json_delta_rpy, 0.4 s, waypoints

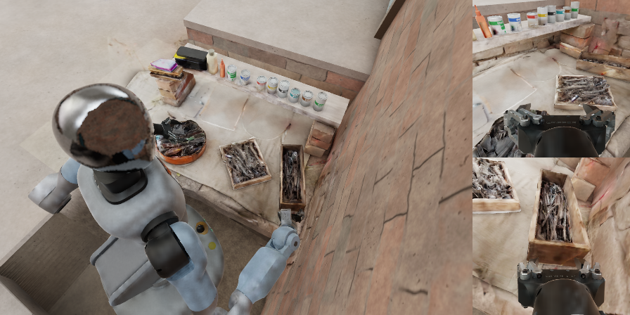R 514 -233 61, 62 34 -71, 70 -65 30, 73. L 304 329 245, 79 -21 -57, -26 -96 -1, 104. Camera 36 -417 1273, 31 41 -86, 79 -61 0

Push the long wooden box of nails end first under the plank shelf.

{"right": {"position": {"x": 15.1, "y": 24.7, "z": 3.5}, "rotation": {"roll": 1.0, "pitch": -0.3, "yaw": 0.2}, "grip": 0.69}}
